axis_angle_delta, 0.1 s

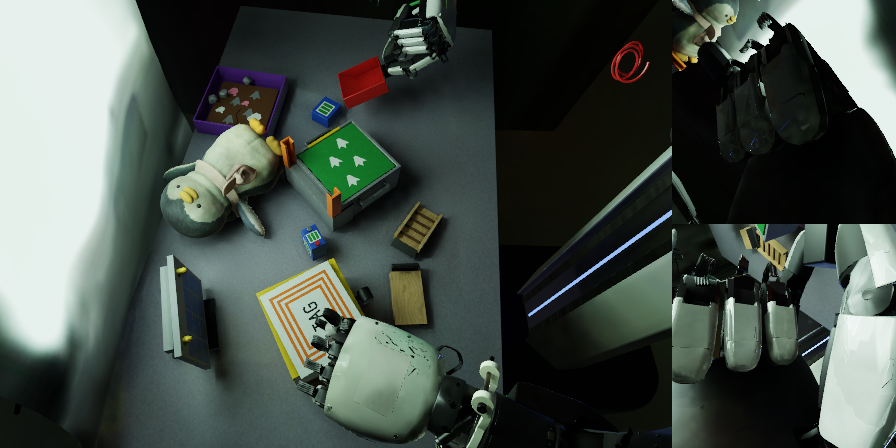R 371 -240 113, 21 20 -96, 17 -97 -16, 17, tips 42 94 67, 45 51 72, 24 75 5, 38 73 -10, 51 70 -25. L 437 282 188, 8 -74 -67, 93 -19 31, 36, tips 34 -100 76, 37 -38 78, 22 -73 12, 37 -72 -1, 51 -71 -14. Camera 461 380 678, 1 -46 -89, -100 -2 0

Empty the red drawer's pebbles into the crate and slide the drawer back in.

right position: -2.4 0.7 -1.1; rotation: -0.40 -0.38 0.84 8.3; gripper: 0.0; index: 0.0 0.0 0.0
left position: 0.0 0.0 0.0; gripper: 4.0; thumb: 0.0 0.1 0.0; index: 0.0 0.0 0.0
